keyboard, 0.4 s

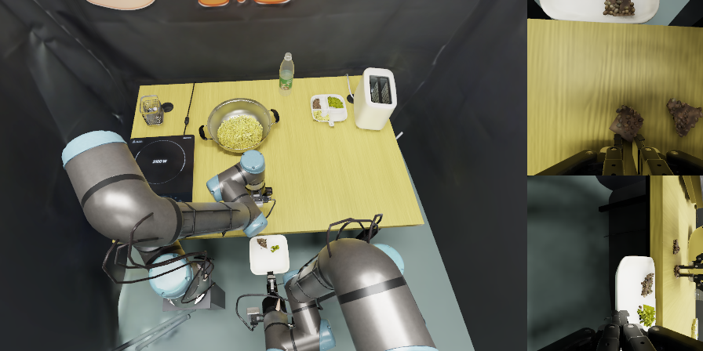R 22 1099 168, -7 57 82, -5 -82 57, 3. L -35 1081 452, 0 100 0, -99 0 -11, 15. Camera 1096, 0 89 46, 100 0 0

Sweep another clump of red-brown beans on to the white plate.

R> a15 s1 x3 L> d3 s24 x1
